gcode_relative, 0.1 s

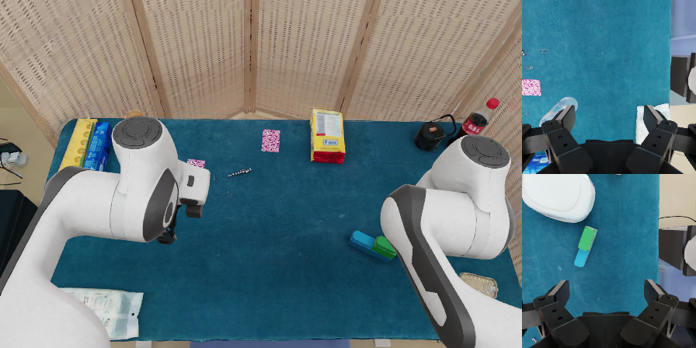R 329 -275 304, -1 2 -100, -100 4 1, 85. L 331 222 314, 1 0 -100, -100 5 -1, 77. Camera 7 41 1109, 49 0 -87, 4 -100 2

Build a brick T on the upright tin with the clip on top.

T1 G91 G1 X-1.8 Y-11.1 Z-6.8 A-0.1 B0.0 C-0.4 S84.9
T2 G91 G1 X2.1 Y-13.3 Z-5.0 A0.0 B0.0 C-0.7 S68.8
